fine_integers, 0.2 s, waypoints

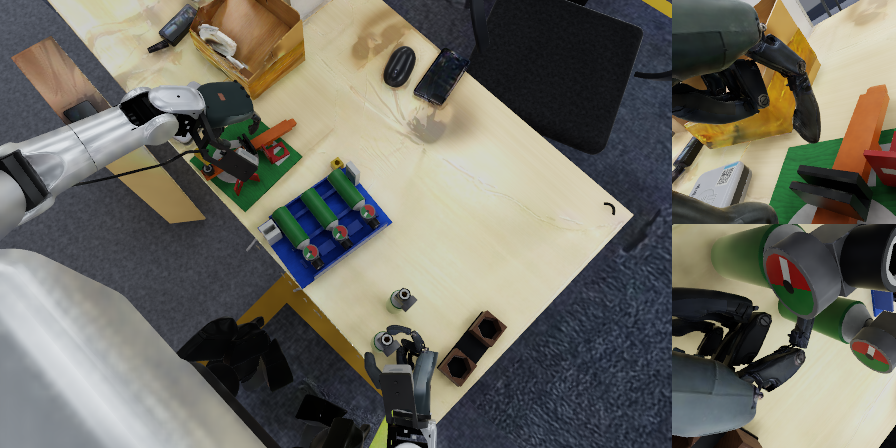R 268 -73 75, 4 96 -29, 99 0 15, 33, tips 23 101 130, 3 146 140, -23 94 76, -48 99 82, -69 120 74. L 387 393 70, 0 1 -100, -97 25 1, 45, tips 19 -62 78, 10 -147 141, -18 -102 65, -33 -120 76, -54 -128 64. Camera 180 -41 901, 23 20 -95, 66 -75 0
26789,-7264,7503,-13693,-15338,-11743,3288,2311,10056,12957,269,14647,14014,-2262,9405,7602,-4753,9881,8237,-6899,12046,7423,38652,39345,7006,-19220,24773,190,4465,1940,-6174,7823,1027,-14734,14133,-1787,-10151,6541,-3289,-11995,7585,-5414,-12810,6393

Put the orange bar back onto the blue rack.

26803,-7274,7494,-13699,-15324,-11725,0,2313,10018,12967,269,14633,14011,-2262,9405,7602,-4753,9881,8237,-6899,12046,7421,39349,38978,5536,-19335,24745,91,4448,1942,-6191,7835,1021,-14684,14121,-1787,-10151,6540,-3289,-11995,7584,-5414,-12810,6393
